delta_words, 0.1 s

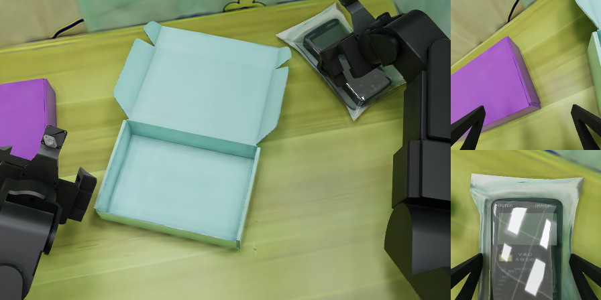R 211 750 521, -29 86 42, 82 1 57, 99. L -266 689 285, -16 63 76, 90 41 -16, 99. Camera 775, 0 91 41, 100 0 0

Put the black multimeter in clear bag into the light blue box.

R right 0 tipaway 0 L close 1
